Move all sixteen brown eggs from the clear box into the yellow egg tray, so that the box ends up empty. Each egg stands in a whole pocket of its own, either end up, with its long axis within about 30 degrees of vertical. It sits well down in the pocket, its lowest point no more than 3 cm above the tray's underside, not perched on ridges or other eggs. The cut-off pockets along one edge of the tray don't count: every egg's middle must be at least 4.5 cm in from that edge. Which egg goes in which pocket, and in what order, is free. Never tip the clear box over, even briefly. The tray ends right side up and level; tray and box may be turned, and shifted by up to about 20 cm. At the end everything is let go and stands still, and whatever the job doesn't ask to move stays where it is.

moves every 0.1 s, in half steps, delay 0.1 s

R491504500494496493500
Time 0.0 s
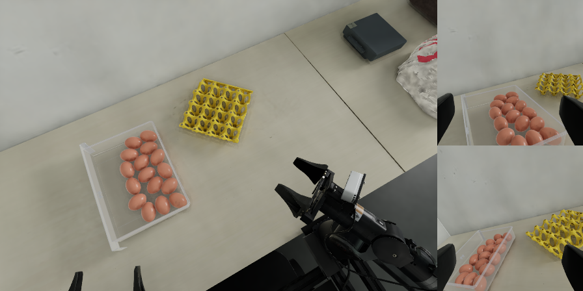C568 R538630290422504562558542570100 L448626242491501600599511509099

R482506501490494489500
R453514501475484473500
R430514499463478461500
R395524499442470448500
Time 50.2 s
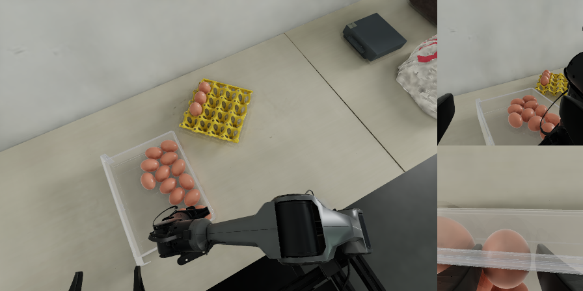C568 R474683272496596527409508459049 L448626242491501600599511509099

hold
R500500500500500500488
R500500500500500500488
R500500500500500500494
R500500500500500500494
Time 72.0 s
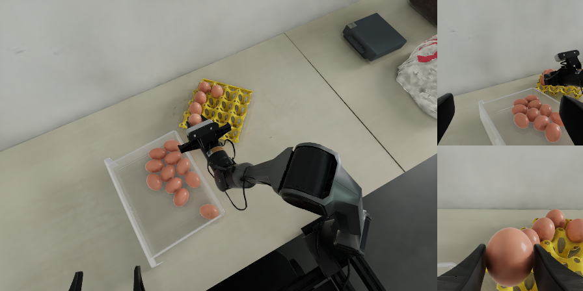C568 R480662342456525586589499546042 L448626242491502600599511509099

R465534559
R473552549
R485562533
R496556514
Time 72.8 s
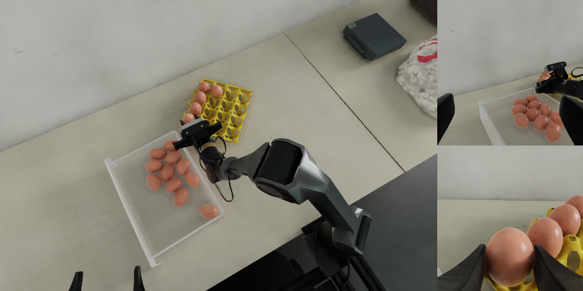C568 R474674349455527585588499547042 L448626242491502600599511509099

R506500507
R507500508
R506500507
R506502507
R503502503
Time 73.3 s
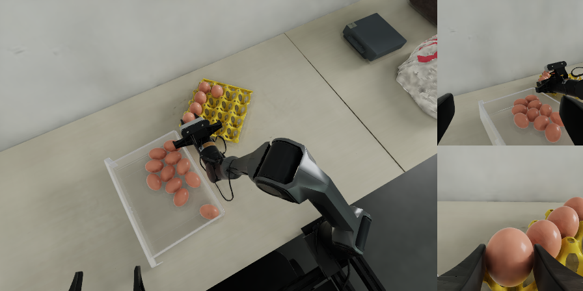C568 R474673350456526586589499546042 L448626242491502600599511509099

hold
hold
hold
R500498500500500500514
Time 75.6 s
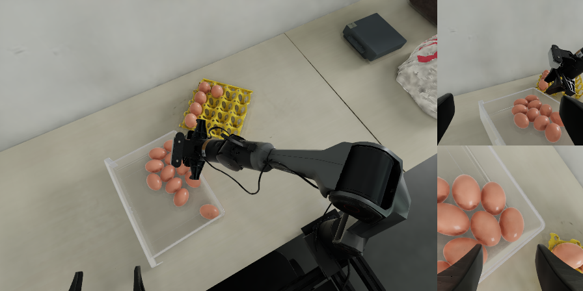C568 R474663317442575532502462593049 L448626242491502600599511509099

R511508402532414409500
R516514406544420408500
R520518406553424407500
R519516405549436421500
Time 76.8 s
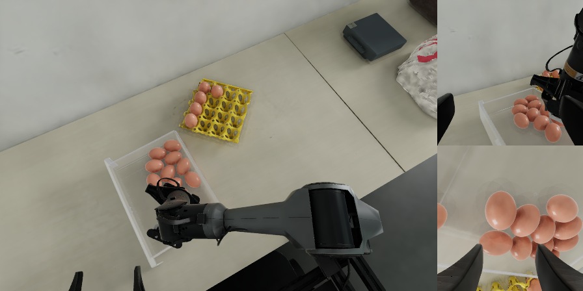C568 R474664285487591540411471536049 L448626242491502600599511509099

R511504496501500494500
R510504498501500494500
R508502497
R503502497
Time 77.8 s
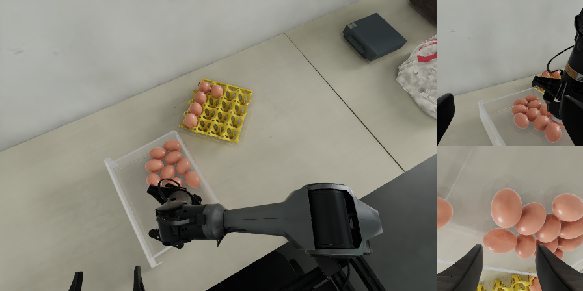C568 R475664285490591541410474535049 L448626242491502600599511509099

R489558510497508503500
R484580515494512504500
R488582512496510505500
R492574512498508505500
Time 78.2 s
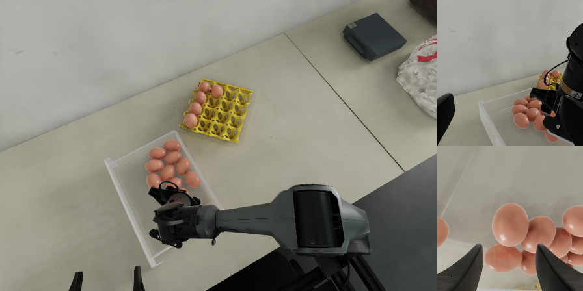C568 R474674285492592539411476538049 L448626242491502600599511509099

R496550509498504504500
R496532509
R499520508
R499510508
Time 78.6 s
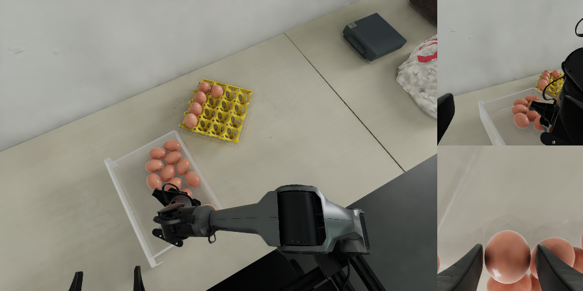C568 R474682286492592539411476540049 L448626242491502600599511509099

R499504508
R500502509
R500502509
R499502506
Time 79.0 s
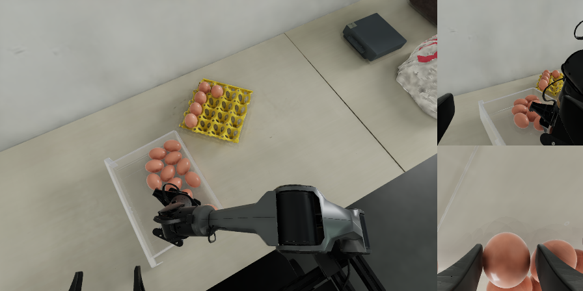C568 R474683286492592539412476540049 L448626242491502600599511509099

hold
hold
hold
hold
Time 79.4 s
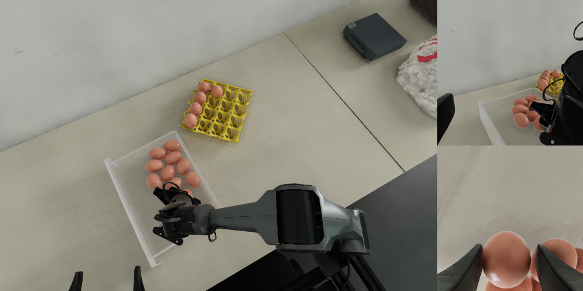C568 R473683287492592539412475541049 L448626242491502600599511509099

R500500500500500500488
R500500500500500500488
R500500500500500500494
R500500500500500500495
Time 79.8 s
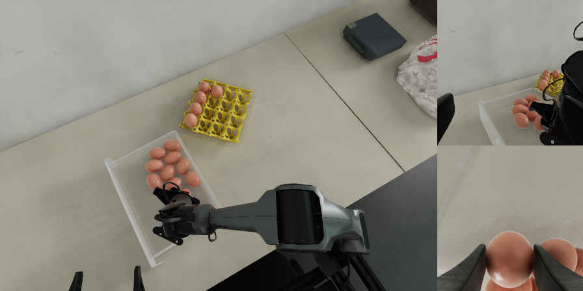C568 R473683287492592539412475541042 L448626242491502600599511509099

R500500500500500500495
R500486500500500504504
R500472500501500507500
R506442516497508516500
R508414532492516527500
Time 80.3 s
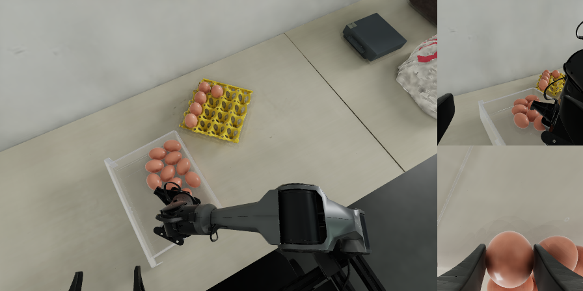C568 R474681287490592539413474541042 L448626242491502600599511509099

R517414569474542548500
R528426594456564564500
R532448600446578576500
R528458594447582584500
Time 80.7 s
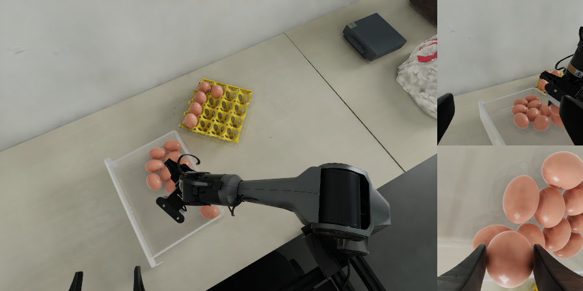C568 R478670299475592530435461565042 L448626242491502600599511509099

R521462590459586587500
R517460593469590587500
R518458602478596587500
R523458609482598588500
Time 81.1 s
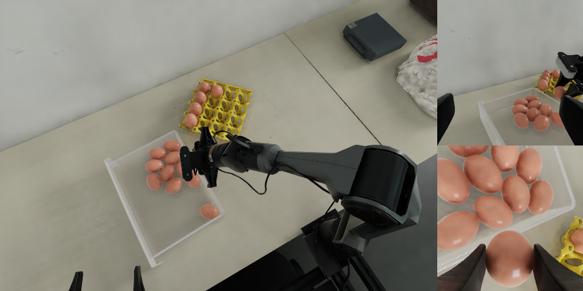C568 R484667314450582529495464593042 L448626242491502600599511509099

R527458620488600589500
R532458624494600592500
R539462636510598579500
R552470648517604569500
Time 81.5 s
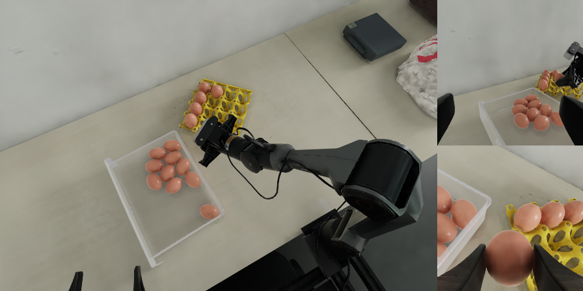C568 R488662333441557557559483579042 L448626242491502600599511509099

R554478638520588548500
R548482623520568533500
R531486586513542519500
R521494560508524510500
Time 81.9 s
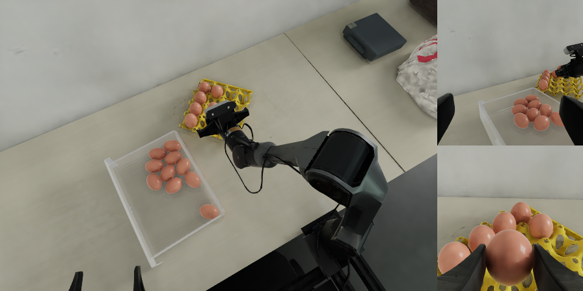C568 R496662354462538584591497542042 L448626242491502600599511509099

R511496534505512504500
R503492517503506503500
R499490508503504503500
R499488508503504503500
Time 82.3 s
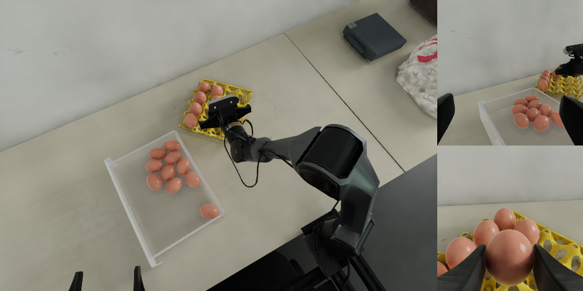C568 R498663359467536587593498536042 L448626242491502600599511509099

R497488507
R497488507
R498492505
R499496502
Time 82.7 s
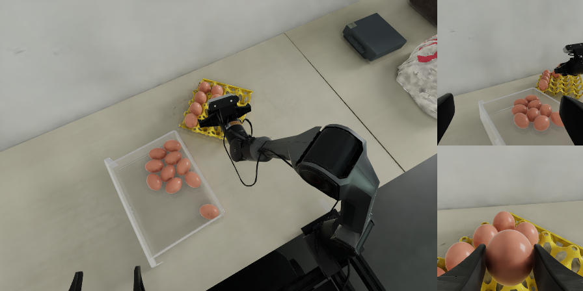C568 R498662360468535588594500534042 L448626242491502600599511509099

hold
hold
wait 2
R494504508
R491508520
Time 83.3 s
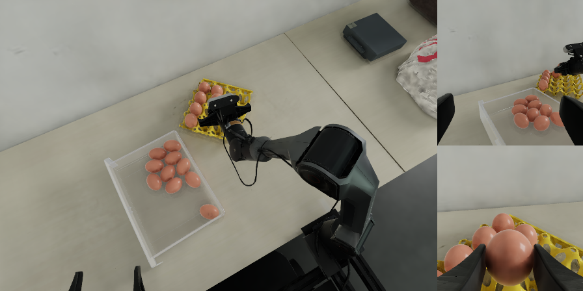C568 R498661360469535588594500534042 L448626242491502600599511509099

R483522543497498497500
R480536563493498497500
R483552552492498494500
R489562530494496495500
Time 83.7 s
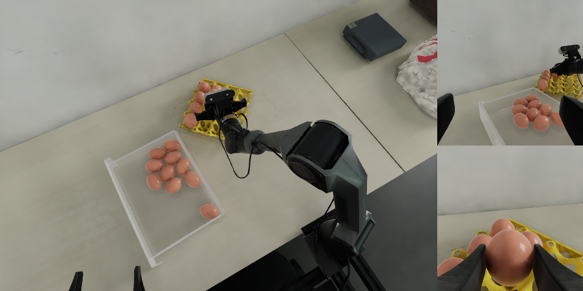C568 R495665367469535588595500533042 L448626242491502600599511509099

R494554508495496496500
R497540501
R499516502
R500500504
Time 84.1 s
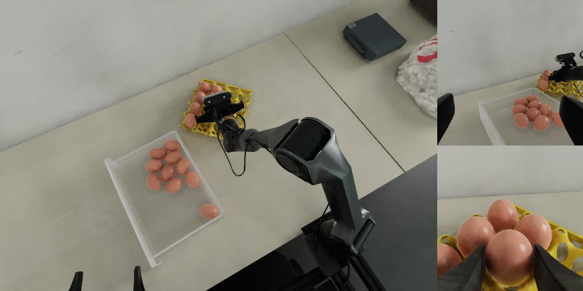C568 R494674369469539587594498534042 L448626242491502600599511509099

R500494504
R500494504
R500496504
R500496504
R501496503
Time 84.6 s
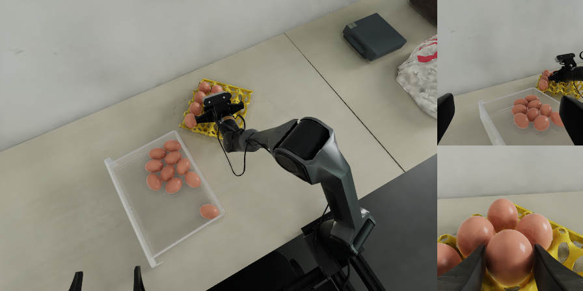C568 R494674369469539587594499534042 L448626242491502600599511509099

hold
hold
hold
hold
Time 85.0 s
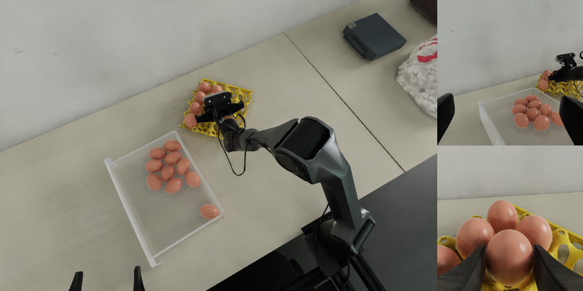C568 R494674370469539587594499534042 L448626242491502600599511509099

R500500500500500500514
R500500500500500500506
hold
hold
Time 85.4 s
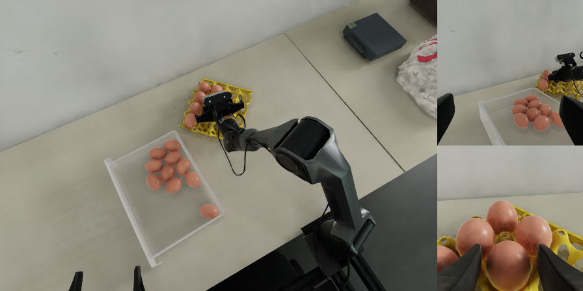C568 R494674370469538587594499534050 L448626242491502600599511509099

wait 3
R500488500501500503500
R500474500503500503500
R497452483502496505500
R494434464500490509500
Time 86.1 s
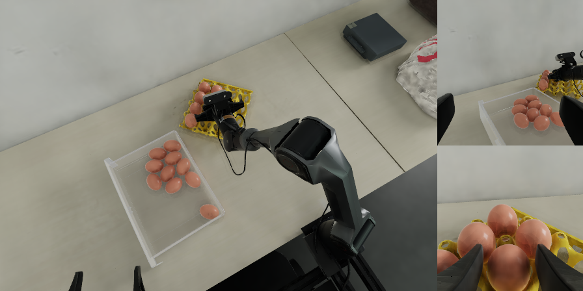C568 R494671370468537587594500534049 L448626242491502600599511509099

R483452416479470512500
R470478372458452514500
R461504342436446502500
R466518333424448488500
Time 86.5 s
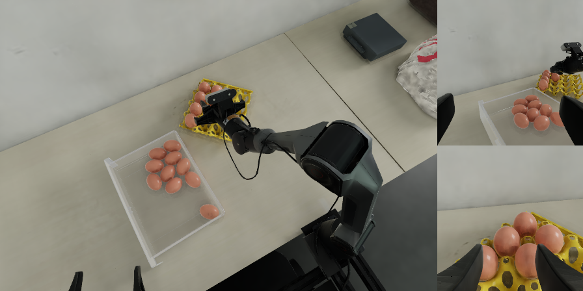C568 R491662357451543576587513548049 L448626242491502600599511509099

R473522332430458462500
R480526331441468441500
R480522340473480424500
R487516354499492419500
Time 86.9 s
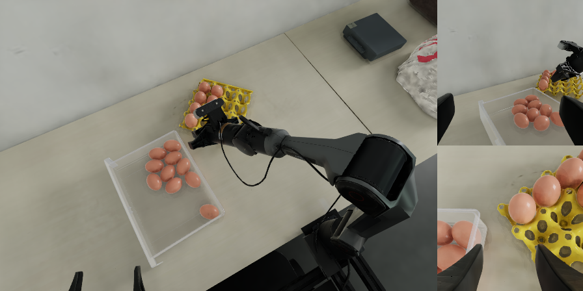C568 R485663330449575541577518562049 L448626242491502600599511509099

R493512370542496427500
R494510377568494436500
R493512389565488457500
R492506406554482474500
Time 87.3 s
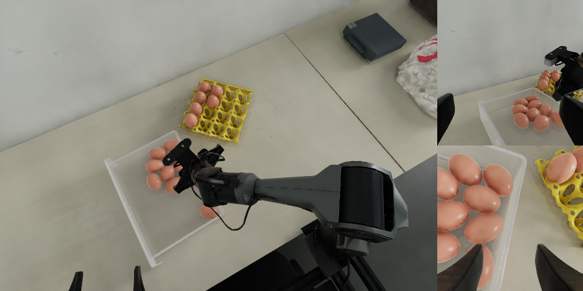C568 R481665305475580554570476567049 L448626242491502600599511509099

R498504436533486486500
R507506459519492491500
R512508483510498492500
R515506496506502492500
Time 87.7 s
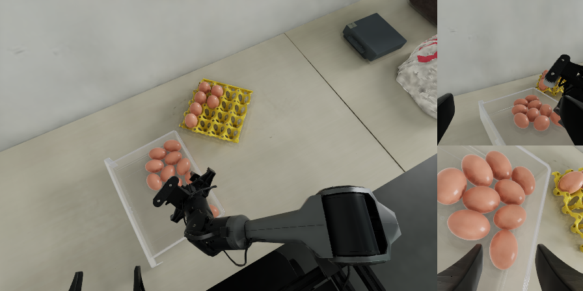C568 R478665294473572564561461569049 L448626242491502600599511509099

R514506502505502494500
R514506502505502494500
R514506502505502494500
R514506502505502494500
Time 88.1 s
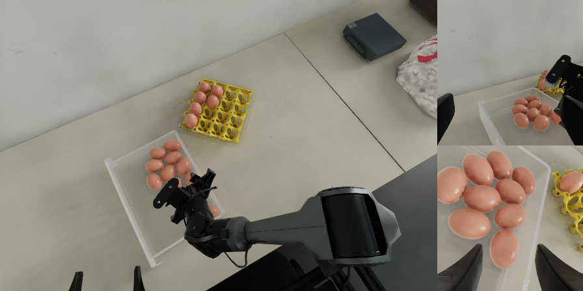C568 R479665293473571565561460569049 L448626242491502600599511509099

R512506503502502495500
R508504501
R504502500
hold
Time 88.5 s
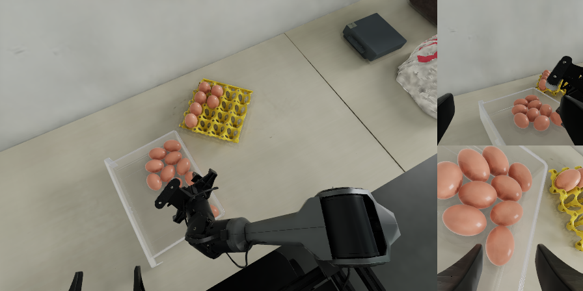C568 R480665294475571566560458568049 L448626242491502600599511509099

hold
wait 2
R491512509496502500500
R485524519491504500500
R479550523484508502500
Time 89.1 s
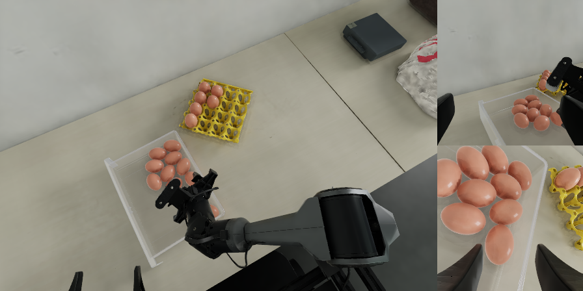C568 R480666294477571566560457567049 L448626242491502600599511509099

R474570528478510505500
R483574519481508507500
R489570510489504506500
R492548503495502506500
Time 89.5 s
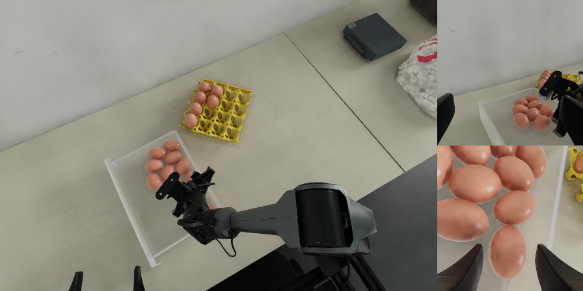C568 R479678298480577561563462568049 L448626242491502600599511509099

R492534503498500505500
R497524503
R498520499495500502500
R501520498493500501500
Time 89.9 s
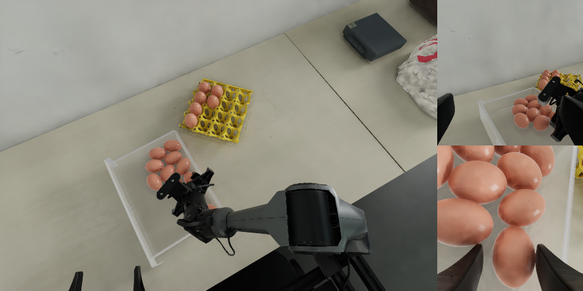C568 R477681298478576562564463568048 L448626242491502600599511509099

R503514499
R501508503
R503506503
R503504503
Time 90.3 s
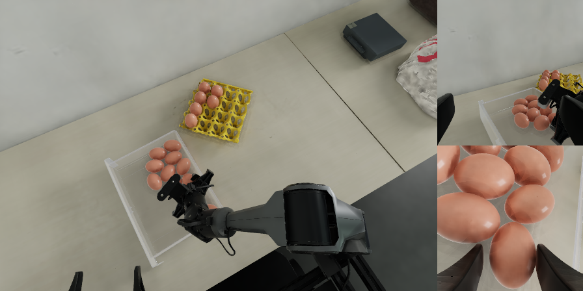C568 R477683298478577560563465569048 L448626242491502600599511509099

R503504503
R503502503
R503502503
R504502502
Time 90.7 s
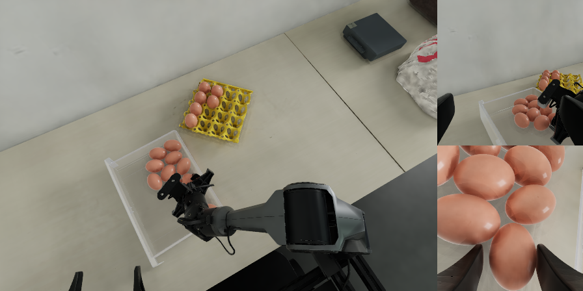C568 R477683298477577559564466569048 L448626242491502600599511509099

hold
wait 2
R502500501500500500488
R502500501500500500488
R498498499502500501494
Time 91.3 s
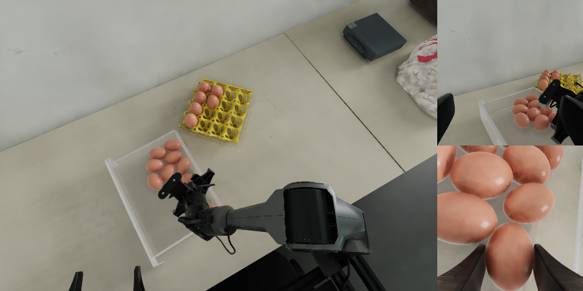C568 R478683298478578559564465569043 L448626242491502600599511509099

R498498499502500501494
R498498499500500500494
R498484499501500503504
R498470499502498505500
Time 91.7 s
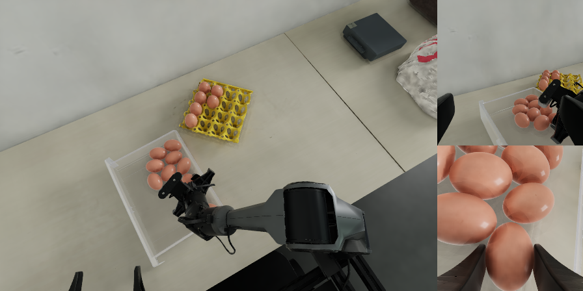C568 R478683298478577559565466568043 L448626242491502600599511509099

R503434508499506517500
R505398518496514529500
R518386552479546546500
R529390581463572558500
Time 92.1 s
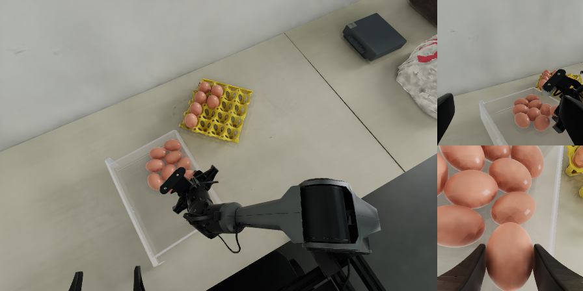C568 R479675300475577559571473565042 L448626242491502600599511509099

R536416591449590565500
R529434586443594569500
R521446575442594570500
R517452574443592573500
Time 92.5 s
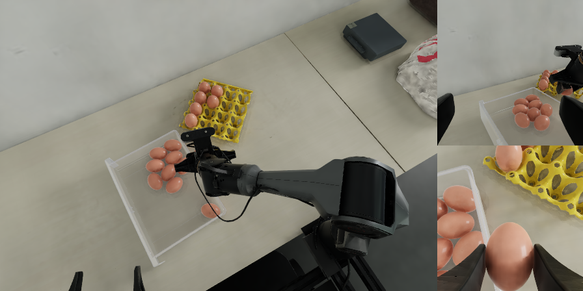C568 R488664315481585550598511519042 L448626242491502600599511509099

R515454575445594574500
R513454578447594575500
R514456581450596576500
R514456585452596577500
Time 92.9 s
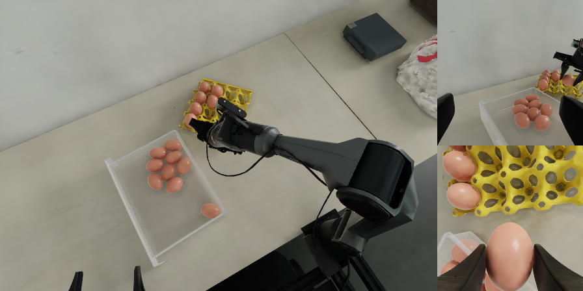C568 R494662328474591533580539455042 L448626242491502600599511509099

R516456591455598576500
R516456595457598577500
R519462599458598578500
R521470604457600575500
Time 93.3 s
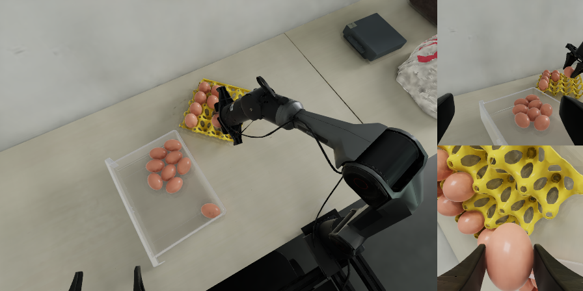C568 R499658342458586528522539411042 L448626242491502600599511509099

R532476618461600572500
R542482631463600571500
R544484632477580556500
R542488626488562541500
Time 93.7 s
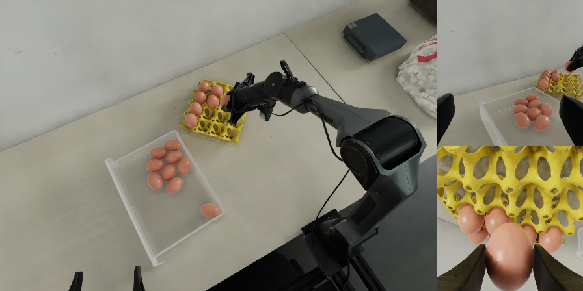C568 R506659359446576535457511410042 L448626242491502600599511509099

R528494594496538523500
R517498565501522512500
R505492537504510506500
R498484523507504503500
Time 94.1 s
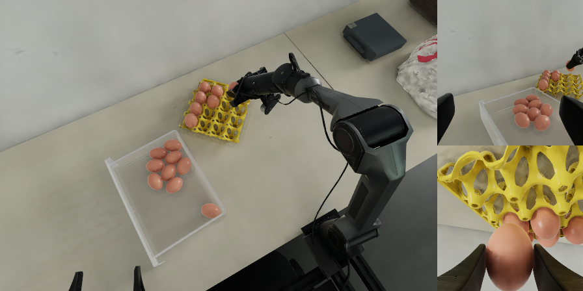C568 R512662372446573542438499421042 L448626242491502600599511509099

R496476518507502503500
R494474517508502501500
R497476516508502501500
R496478514508502501500
